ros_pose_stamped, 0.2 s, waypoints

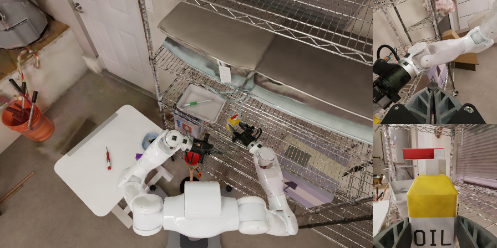R 501 -205 226, 82 57 -4, 57 -82 0, 46. L 291 -110 297, -16 -93 -34, -92 27 -29, 0. Camera -100 42 1297, 49 1 -87, 1 -100 -1
right_pose: {position: {x: 0.5010, y: -0.2050, z: 0.2256}, orientation: {x: -0.689, y: -0.213, z: -0.661, w: 0.208}}
right_gripper: {position: 0.0460}
left_pose: {position: {x: 0.2908, y: -0.1105, z: 0.2969}, orientation: {x: 0.422, y: -0.702, z: 0.433, w: 0.375}}
left_gripper: {position: 0.0000}

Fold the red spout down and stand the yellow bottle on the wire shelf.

right_pose: {position: {x: 0.5009, y: -0.2047, z: 0.2210}, orientation: {x: -0.684, y: -0.216, z: -0.664, w: 0.211}}
right_gripper: {position: 0.0000}
left_pose: {position: {x: 0.2909, y: -0.1101, z: 0.2973}, orientation: {x: 0.422, y: -0.703, z: 0.433, w: 0.374}}
